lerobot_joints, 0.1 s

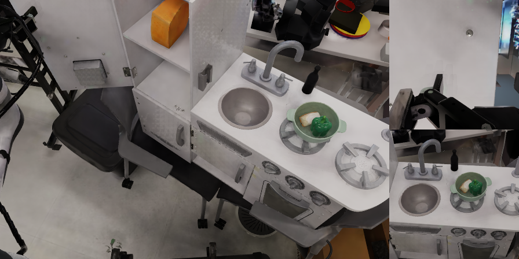R joints 57 90 -90 -48 9 153 82, 893 360 528, 95 -30 -5, 30 95 0, 88. Camera 199 -70 1064, 51 -1 -86, -2 -100 0
{"j1.pos": 56.9, "j2.pos": 90.3, "j3.pos": -89.8, "j4.pos": -48.1, "j5.pos": 8.7, "j6.pos": 152.5, "j7.pos": 81.7, "grip.pos": 100}

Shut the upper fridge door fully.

{"j1.pos": 57.5, "j2.pos": 90.1, "j3.pos": -89.5, "j4.pos": -49.8, "j5.pos": 8.7, "j6.pos": 152.7, "j7.pos": 81.0, "grip.pos": 100}
